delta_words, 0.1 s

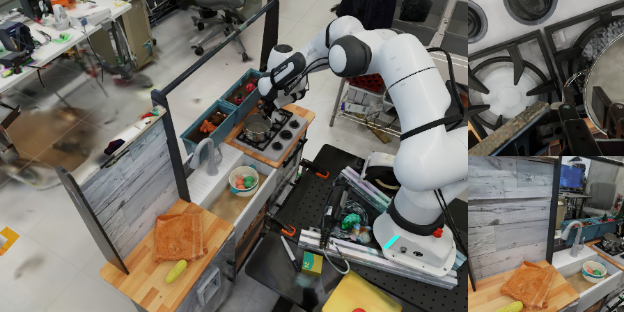R 140 1057 1155, -10 99 5, -78 -4 -62, 24. Camera 1267, 0 75 66, 100 0 0

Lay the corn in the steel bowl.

R right 1 up 2 tipaway 0 open 1
